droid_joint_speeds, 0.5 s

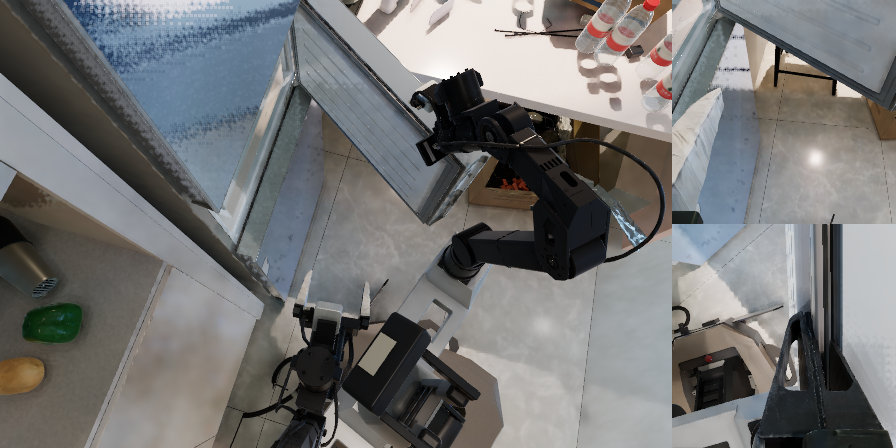R joints -28 69 -57 48 5 -7, 192 -411 36, 45 -15 -88, -33 -95 0, 0. L joints -69 107 -28 -71 7 3, 172 -83 14, 43 -88 -21, -90 -45 1, 100. Camera 90 31 808, 18 -25 -95, -81 -59 0

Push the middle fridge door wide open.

[-0.74, 0.14, -0.03, -0.11, 0.21, -0.30, 1.00, 0.07, -0.08, 0.09, -0.01, -0.12, 0.04, 0.00]
